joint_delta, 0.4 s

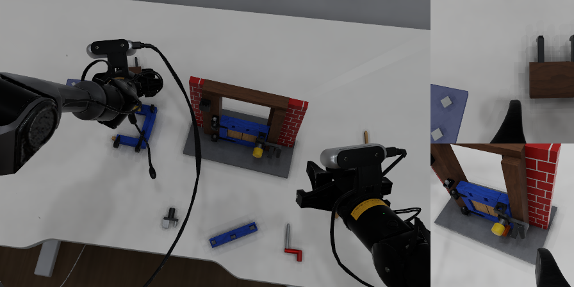R joints 30 81 -18 6 -22 9, 282 -151 190, 70 36 -61, 33 -93 -18, 27. L joints -18 132 -66 -69 -24 44, 483 230 44, 63 16 -76, 24 -97 -1, 66. Camera 5 -17 886, 39 5 -92, 13 -99 0

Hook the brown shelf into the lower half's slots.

R500500500500500500501 L505528476521495485501
